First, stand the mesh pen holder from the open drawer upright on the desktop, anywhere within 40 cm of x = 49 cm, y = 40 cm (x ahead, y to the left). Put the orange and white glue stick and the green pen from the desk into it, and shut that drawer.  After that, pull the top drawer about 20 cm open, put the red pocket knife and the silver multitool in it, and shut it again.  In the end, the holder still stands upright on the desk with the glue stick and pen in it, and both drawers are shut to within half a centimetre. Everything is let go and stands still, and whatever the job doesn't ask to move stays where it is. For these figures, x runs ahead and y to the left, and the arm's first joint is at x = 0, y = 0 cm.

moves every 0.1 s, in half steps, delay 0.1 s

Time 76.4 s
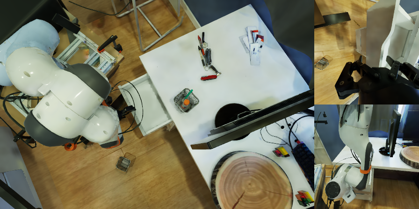C578 R468780294549582530572442539088e450613273

R555342571505472522500
R562350579504468526500
R560358581504466526500
R560370579500466525500
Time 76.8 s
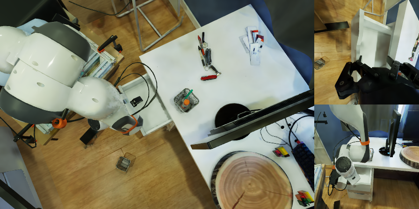C578 R481760305534584542571447548088e445595286

R559380578497466524500
R551402567494470519500
R544422557492474513500
R538438551491476511500
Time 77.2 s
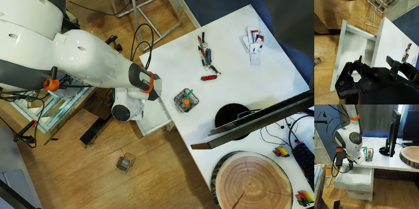C578 R493745317518587547566454560088e440585299

R523458532492482507500
R532466534493482504500
R542468539492480502500
R555468547492478502500
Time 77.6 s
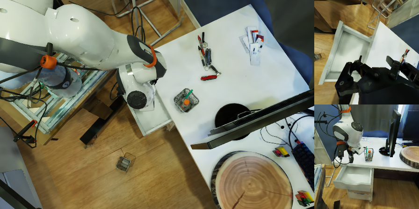C578 R499740324510589544560459569088e439582306

R547472539494482502500
R550476543492482501500
R554482541489480499500
R562486547489476499500
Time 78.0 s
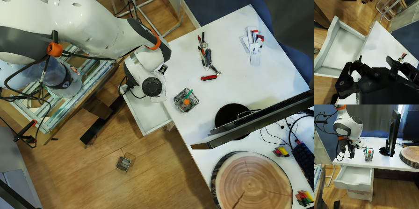C578 R507737331505591540552463577088e440582311

R550492538491482499500
R556498536491480499500
R563504532489476499500
R576508534487474498500
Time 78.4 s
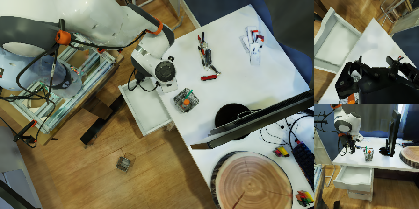C578 R515735338503593536544467583088e442583314

R561508526489480499500
R566512523489480499500
R573512516487476500500
R586512512485472499500
